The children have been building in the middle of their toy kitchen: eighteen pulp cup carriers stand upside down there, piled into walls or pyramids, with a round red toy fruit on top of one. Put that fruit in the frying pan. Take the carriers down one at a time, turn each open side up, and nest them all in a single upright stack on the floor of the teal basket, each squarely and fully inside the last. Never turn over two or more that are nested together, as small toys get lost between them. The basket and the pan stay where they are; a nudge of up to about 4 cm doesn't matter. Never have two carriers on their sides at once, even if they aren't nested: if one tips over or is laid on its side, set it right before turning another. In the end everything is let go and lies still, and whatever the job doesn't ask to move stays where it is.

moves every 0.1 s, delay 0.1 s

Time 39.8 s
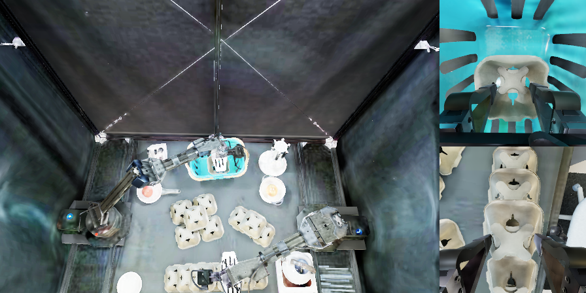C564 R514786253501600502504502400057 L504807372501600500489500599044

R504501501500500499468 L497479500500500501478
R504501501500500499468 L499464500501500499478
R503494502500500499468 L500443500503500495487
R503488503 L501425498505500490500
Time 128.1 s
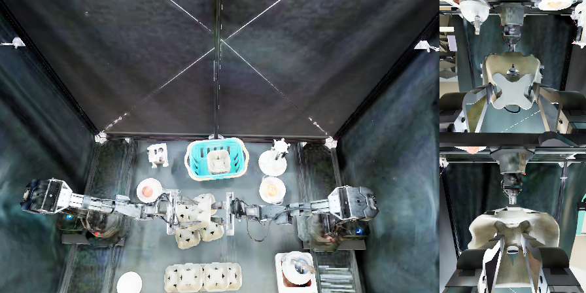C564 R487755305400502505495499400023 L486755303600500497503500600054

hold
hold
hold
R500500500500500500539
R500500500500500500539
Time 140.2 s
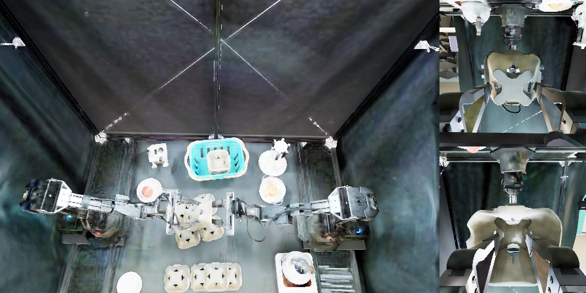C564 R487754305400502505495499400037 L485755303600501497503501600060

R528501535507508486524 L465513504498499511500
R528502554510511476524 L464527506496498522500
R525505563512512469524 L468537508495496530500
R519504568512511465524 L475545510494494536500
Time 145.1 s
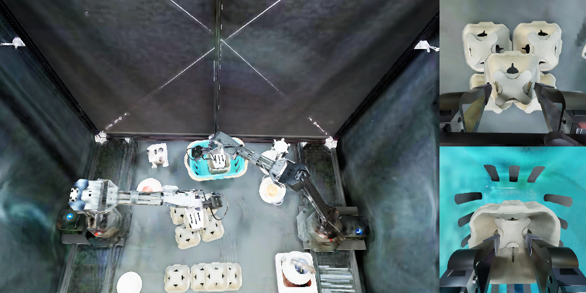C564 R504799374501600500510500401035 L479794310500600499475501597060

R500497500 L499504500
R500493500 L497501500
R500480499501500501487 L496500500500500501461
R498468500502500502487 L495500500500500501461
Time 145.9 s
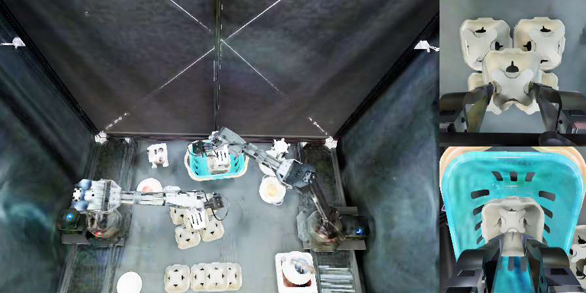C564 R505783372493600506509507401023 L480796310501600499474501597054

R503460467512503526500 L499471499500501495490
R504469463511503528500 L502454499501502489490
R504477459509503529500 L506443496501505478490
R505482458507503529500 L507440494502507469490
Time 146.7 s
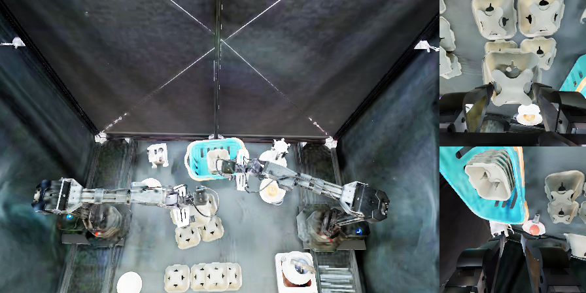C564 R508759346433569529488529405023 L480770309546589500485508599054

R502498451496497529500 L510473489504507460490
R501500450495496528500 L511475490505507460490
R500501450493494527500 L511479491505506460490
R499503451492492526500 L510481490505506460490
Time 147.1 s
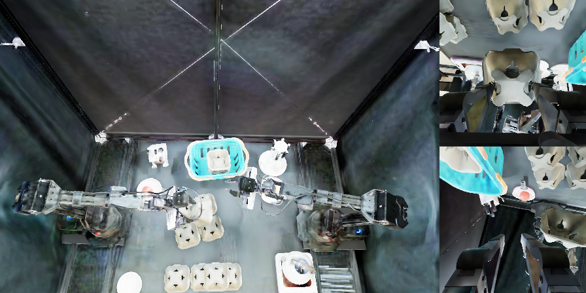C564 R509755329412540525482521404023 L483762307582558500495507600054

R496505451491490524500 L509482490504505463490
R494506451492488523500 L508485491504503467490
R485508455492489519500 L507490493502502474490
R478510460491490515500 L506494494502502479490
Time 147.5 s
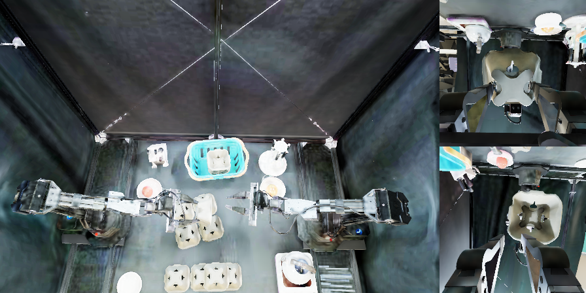C564 R508751312401511513488506401023 L485756305598518498501503600054

R468512476494493507500 L504497495501502485490
R462513489497497501500 L503499495501501490490
R460511497 L502502496501501496490
R463510499 L501503496
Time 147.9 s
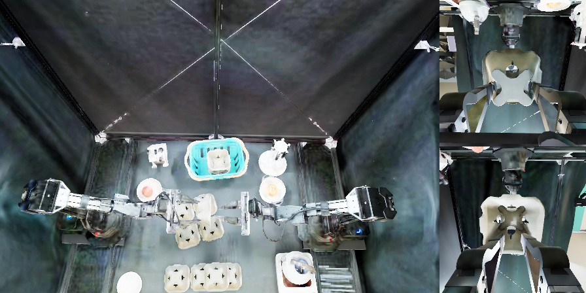C564 R499752305400500505495499400023 L486754304600500498502501600054

R469509498 L501503496
R473509498 L501504496
R480509498 L501504496
R485510498 L500503497
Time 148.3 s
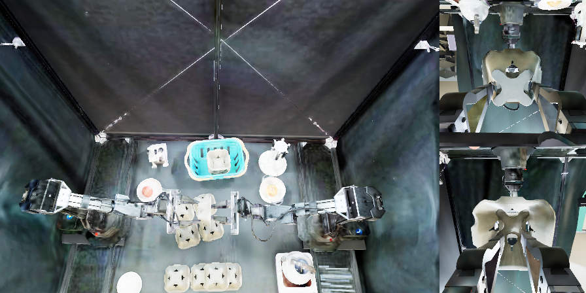C564 R490752305400500506494499400023 L486754304600500497503501600054

R489510498 L500502498
R492510498
R493510498
R494510498
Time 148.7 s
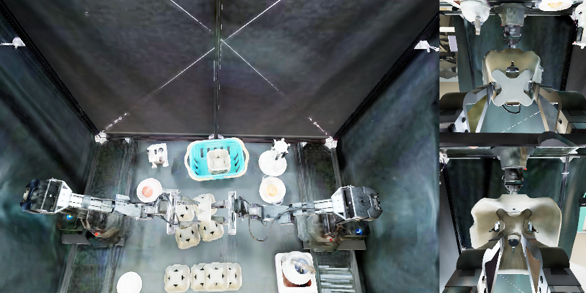C564 R488752305400500506494499400023 L486755304600500497503501600054

R494510498
R494509498
R496507498
R497504499
R498502499
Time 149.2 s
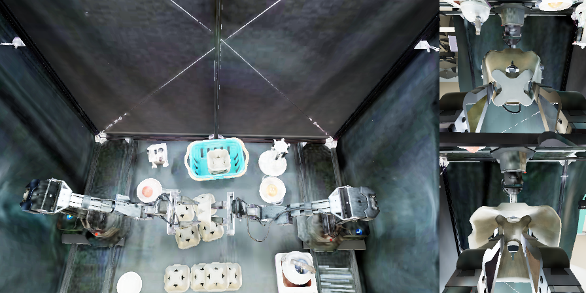C564 R487754305400502505495499400023 L486755303600500497503501600054

hold
hold
hold
hold
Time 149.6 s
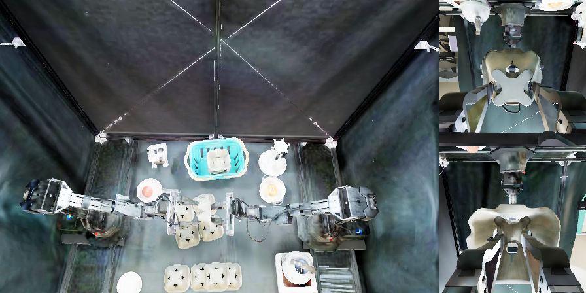C564 R487754304400502505495499400023 L486755303600500497503501600054

hold
R500500501500500500538
R500500501500500500538
R500500501500500500526
R500500500500500500521
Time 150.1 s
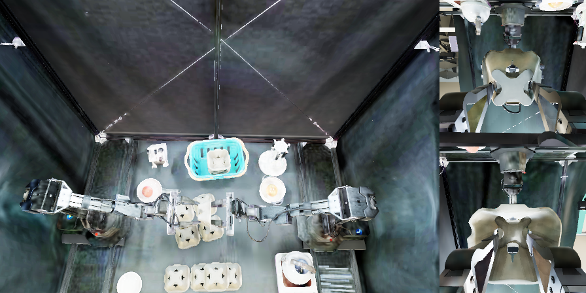C564 R487754304400502505495499400039 L486755303600500497503500600053

R501500500500500500521
R501500500500500500521
R500500500500500500521 L500500500500500500514
R500500500500500500521 L499500500500500500508
R507500504500501499521 L493500499499500500507
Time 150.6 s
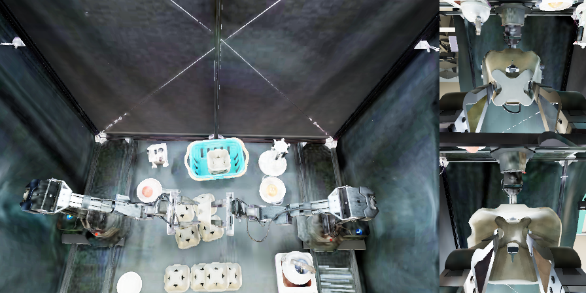C564 R487754304400502505495499400039 L486755303600500497503500600056

R513500507501501498521 L487501498499501501500
R522500521504504492521 L478509485498504507500
R527501536507508486521 L473517473496508513500
R527503553510511476521 L480529456494512522500
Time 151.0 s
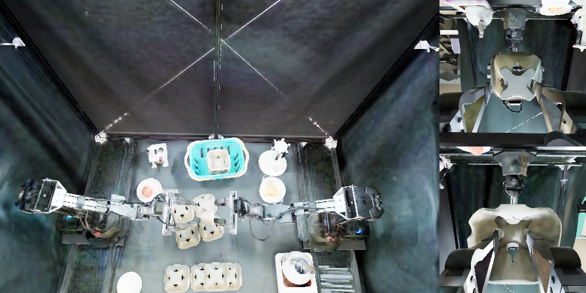C564 R491754307400507507493502400039 L481756301600505494506502600060

R525504562511512470521 L489536447494514528500
R519503567510511465521 L501539440495513532500
R515502569510510464521 L509536437497512532500
R511504564504507463521 L513534440498510530500
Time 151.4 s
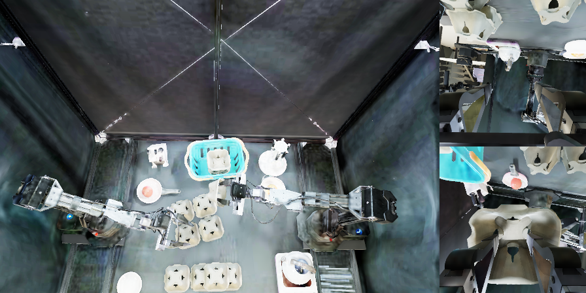C564 R498756328411540523485522404039 L478769283590537478518513597060

R509508563500506462521 L515532445500508528500
R508512562498503461521 L515524455501505522500
R507513562496501460521 L514519463503504518500
R506518560493500461521 L511510474503503511500
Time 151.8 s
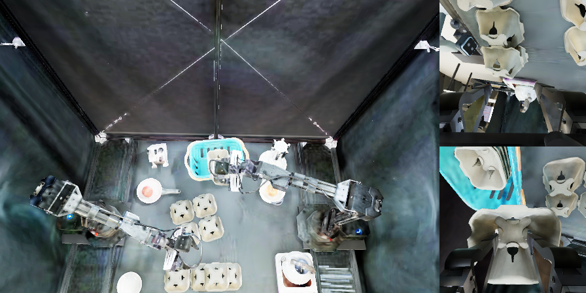C564 R501759349440575526493528404040 L482781265571564471521520596060

R506522556490499462521 L509505482501502507500
R505527548488498466521 L506499490
R506529540486497469521 L505495495
R506529527487498476521 L504494497
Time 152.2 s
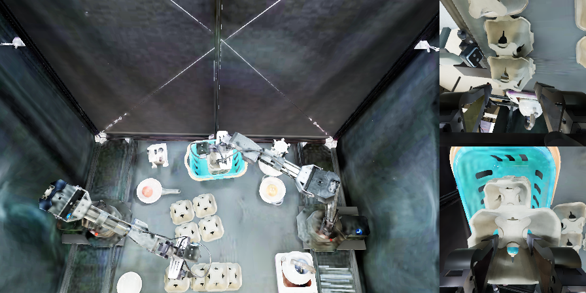C564 R502769367478597514507516402040 L483785260563572471521521596060

R506528518489499481521 L504494497
R504519509493499488521 L504493497
R504512504495500493521 L504493497
R503502502498500497521 L502495498
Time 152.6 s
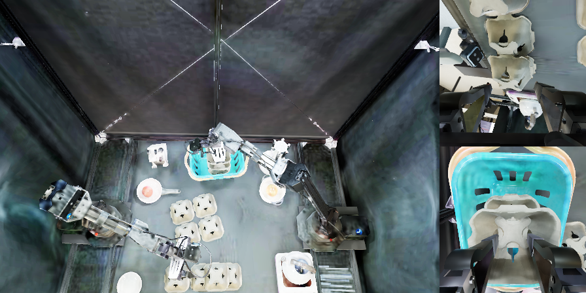C564 R503780373500600502511502401040 L484785260563571470521521595060

R503497502499500499520 L502496499
R503494502500501500520 L501498500
R503493502500501501520 L501498500
R503493502500501501520
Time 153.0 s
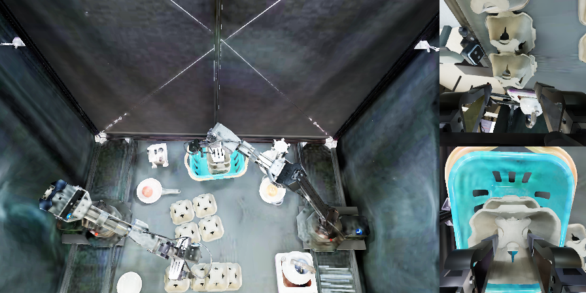C564 R503781373502600500511500401040 L484784260564571470522521595060

R503493502500500501520
R503493502500501501520
R502493501500500501520
R501493501501500501520
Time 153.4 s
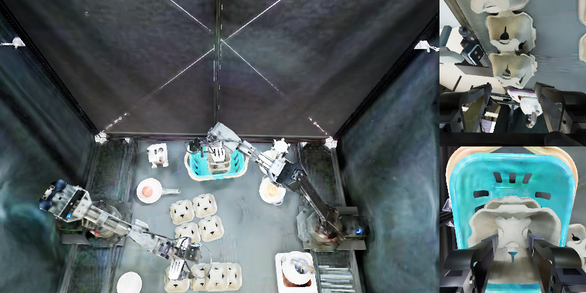C564 R504781373502600500510500401040 L484784259564571470522521595060

R500494500501500501520
R500495500501500501520
R500497500500500501520
R500499500500500500520
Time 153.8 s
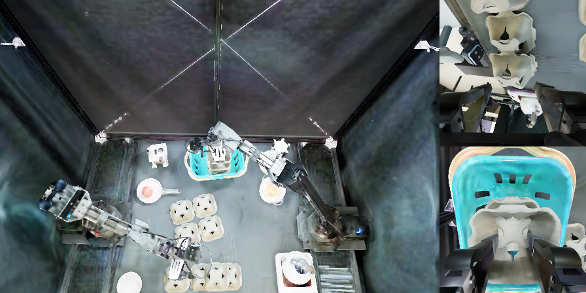C564 R504780373501600500510500401040 L484784259564571470522521595060

R501501500500500500520
R501501500500500500520
R501502499500500499520
R501502500500500499520
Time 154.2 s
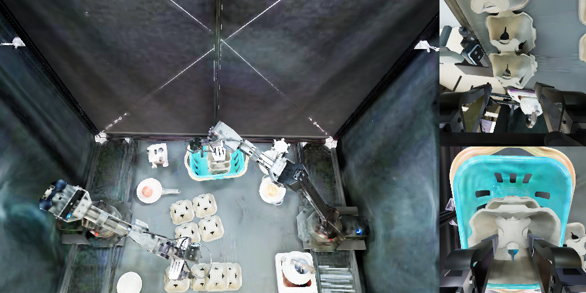C564 R504779373501600501510501401040 L484784259564571470522521595060

R501502500500500499520
R500502500500500500520
R500502499499500500520
R500502499500500500520
R500501499500500500520
R500499500500500500520
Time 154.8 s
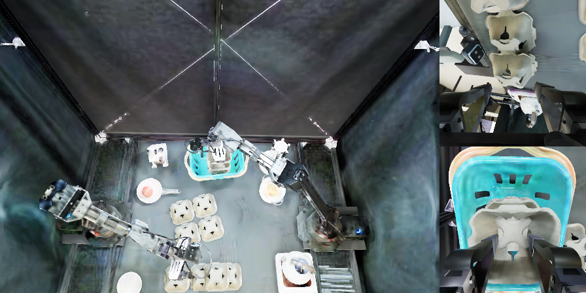C564 R504780373501600500510500401040 L484784259564571470522521595060

R499497500500500500520
R499498500500500500520
R499500500500500500520
R499502500500500500520
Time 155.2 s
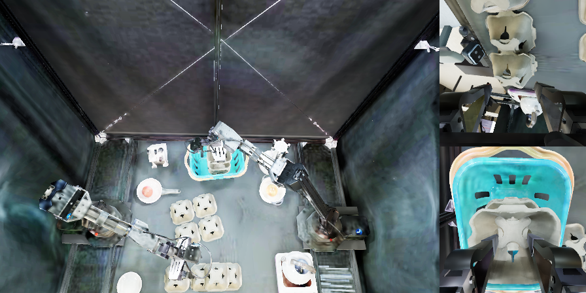C564 R504779373502600500510500401040 L484784259564571470522521595060

R499502500500500500520
R499502500500500500520
R500501500500500500520
R500501500500500500520
R500509500500500500520 L502500499501499503500
R499514500500500500520 L505500498502498506500
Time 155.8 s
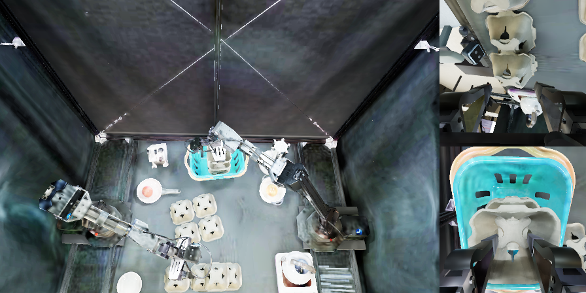C564 R504780373501600501510501401040 L484783259564571470522521595060

R500525499500500500520 L511503495505497516500
R500532499500499500520 L516506492507496524500
R500532499500499500520 L520508491509493531500
R500527499500500500520 L523508489510491534500
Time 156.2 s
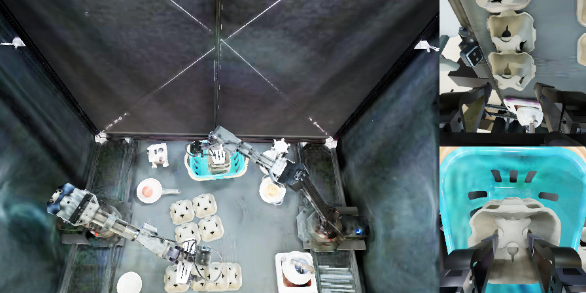C564 R504790374502600500510500401040 L489783257550583477515518597060

R501518498500500500520 L522508490512491534500
R501512498500500500520 L521509491512492533500
R501505498500499500496 L517514493510493527500
R501501498 L513520496509493522500
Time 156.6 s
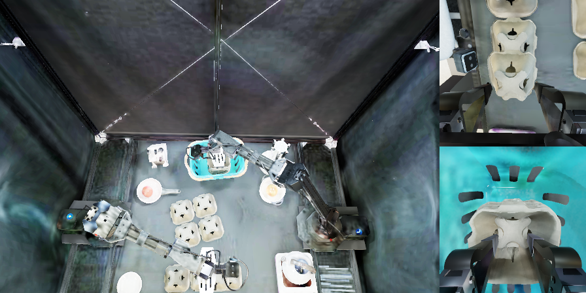C564 R504797374502600500510500401040 L498786253515599492501508600060

R500499498 L508523499506495513500
R500498498 L504523501503497507500
R500491498 L502517502501498502500
R500485498 L501512502
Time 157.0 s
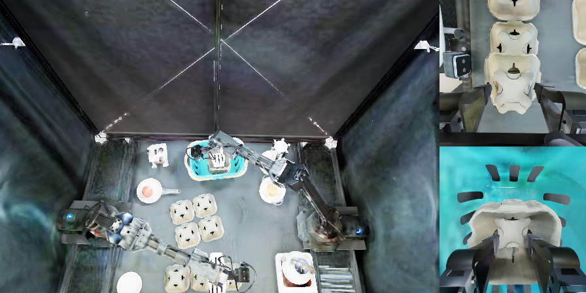C564 R504797374502600500510500401037 L501794251500600499497501600060

R500478498501500502485 L500506503
R499473498502500504485 L498506504
R498470498503500505491 L497505504501498502461
R499471498503500504500 L497505504501498502461
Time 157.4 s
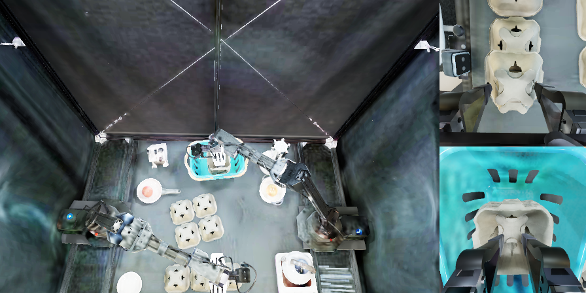C564 R504792373500600501510501401023 L501795251502600499496502600056

R500471495504500506500 L497505503501498502469
R500470493505501508500 L497504503501499502469
R501470490506502510500 L497497504500499502469
R501472486506502511500 L497491504
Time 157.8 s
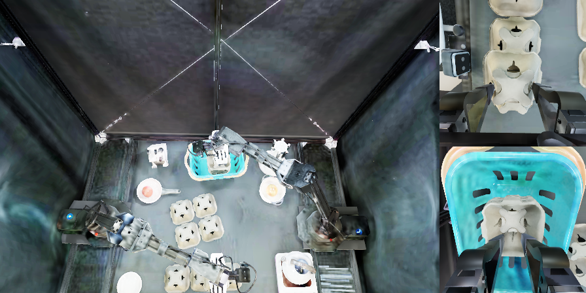C564 R504782373493600506509507401023 L501795251502600499496501600053

R501474484506501512500 L494475510499500497490
R501475482506501513500 L494457516497501492490
R502480481506502514500 L493441530493502480490
R502483478506502515500 L491436541490503472490
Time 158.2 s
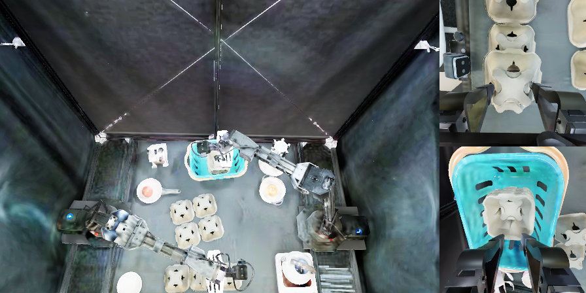C564 R505773368479597514506516401023 L498789254504600497496503600052

R502486477506502515500 L489443548490503465490
R502487477505502515500 L488451550491502462490
R503485466506502522500 L488461547494502460490
R505483455506503530500 L489466546496501459490
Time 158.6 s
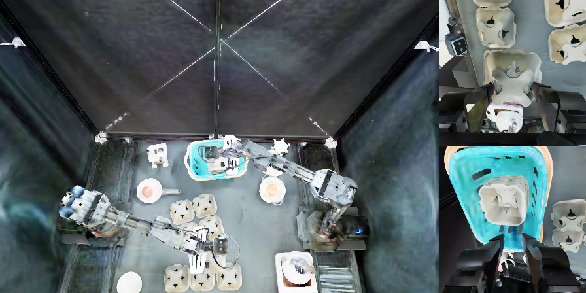C564 R506767361461589523499525403023 L494771270542590486503514599052

R505482444505501536500 L490472544498499459490
R505487440503500537500 L491475544500498459490
R505491439499498537500 L493479542502497459490
R505494439497496536500 L493481540504496459490
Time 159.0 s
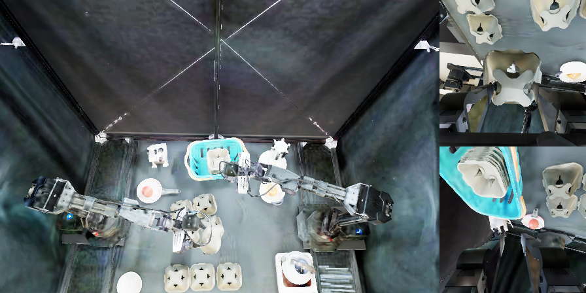C564 R507759343428563529486528405023 L489762286580559485509514599052

R504497439493494535500 L494483535505495462490
R502499438491491534500 L495485532505494465490
R498501438489488531500 L497488526504494472490
R495503439489486528500 L498492522504495478490
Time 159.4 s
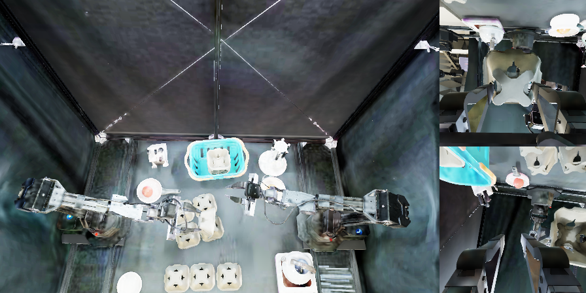C564 R508754322406527521482514403023 L486756298598518492507506600052

R482506449491487521500 L499498515503496486490
R470509459492490515500 L500500510502497491490
R462512478495494507500 L501503505502499496490
R457508489497497502500 L502505504
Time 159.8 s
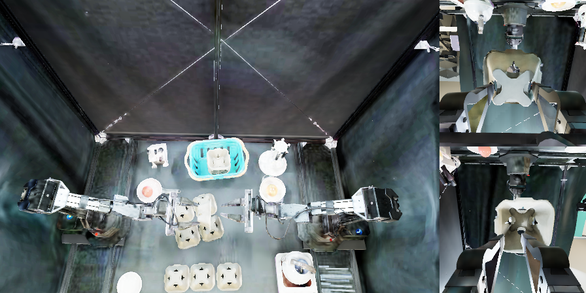C564 R502752306400502507493501400023 L485753302600500496504502600052

R460507497 L502506503
R466508498 L502506502
R475509497 L501506502
R482508498 L501506502
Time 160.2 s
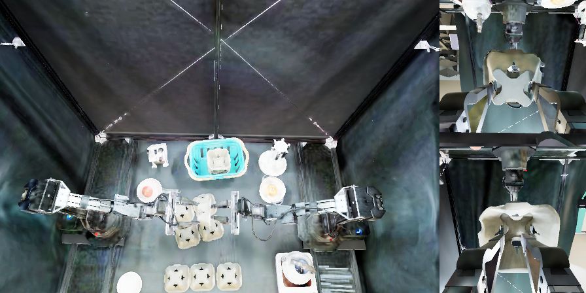C564 R490752305400500505495500400023 L486753303600499496504501600052

R489508498 L501504502
R493508497 L501502501
R495508497
R496508497
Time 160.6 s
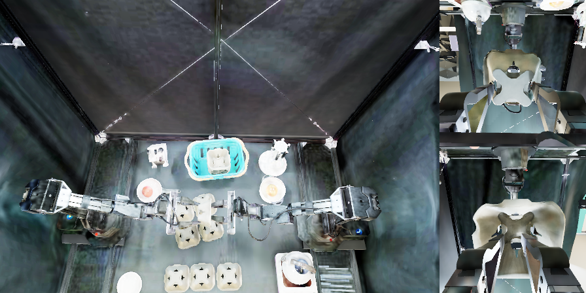C564 R488752305400501505495500400023 L486754303600500496504501600052

R496509497
R496509497
R497506497
R499503498
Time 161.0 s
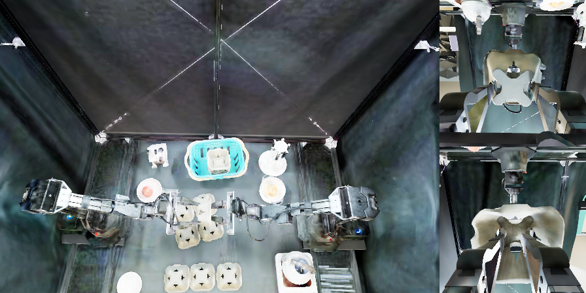C564 R487754305400502505495500400023 L486755303600500496504501600052

hold
hold
hold
R500500500500500500538
R499500500500500500538
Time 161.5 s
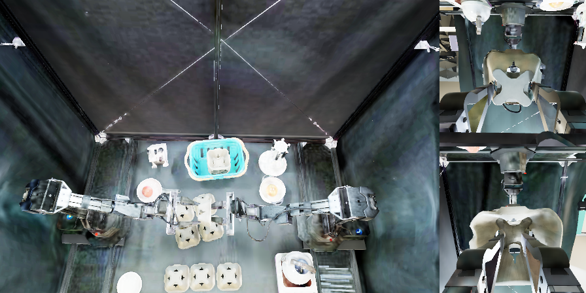C564 R487754305400502505495499400029 L486755303600500497503501600052

R500500500500500500526
R500500501500500500522
R500500501500500500522
R500500501500500500522
R500500501500500500522 L500501499500500500514
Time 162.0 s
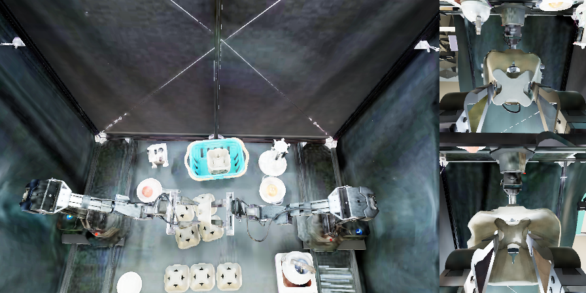C564 R487754304400502505495499400039 L486755303600500497503501600052

R500500501500501500522 L500501499500500500509
R506500504500501500522 L493500499500500500508
R512500507501502499522 L486501500
R521500522504505492522 L470511503500499506500
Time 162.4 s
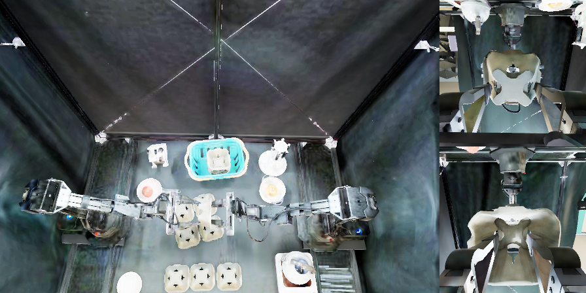C564 R487754305400502505495499400039 L485755304600500497503501600060

R528500536507508485522 L457522506499498512500
R528502554510511476522 L450539512498496522500
R525504563512513470522 L449552516497495530500
R519504567512511465522 L453561521496492535500
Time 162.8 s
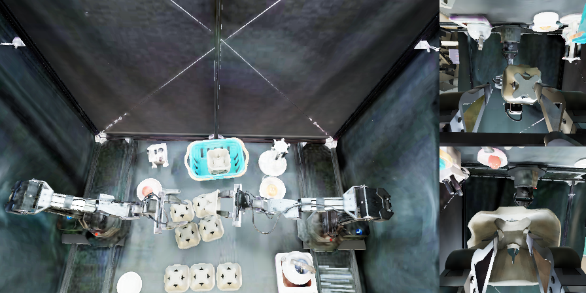C564 R495755316403521514488509401039 L471763306599517499501502600060

R515502567510510463521 L457565523496490536500
R512503565504507463521 L464562520495490535500
R510507565502505462521 L468558518494490533500
R508511565499503461521 L475548516496491527500
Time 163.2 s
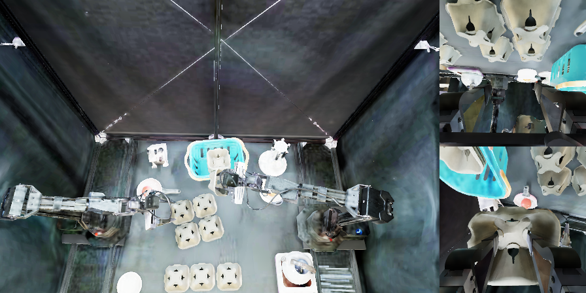C564 R500757338423558527487526404039 L458783312583556505489506599060

R507513562496501461521 L483537514498493522500
R506518559493499461521 L491523510499495514500
R506521557490498461521 L495514508499496509500
R506527548488497465521 L499506505499498504500
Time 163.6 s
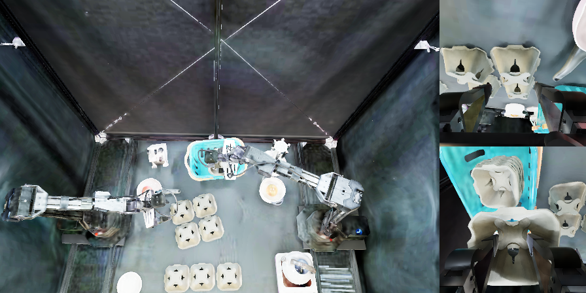C564 R501763359459588522500524403039 L452796316566575509481505598060

R507529541487497469521 L502501504
R506528528488497476521 L503498503
R506526519489498481521 L503497502
R505518509493499488521 L503498502
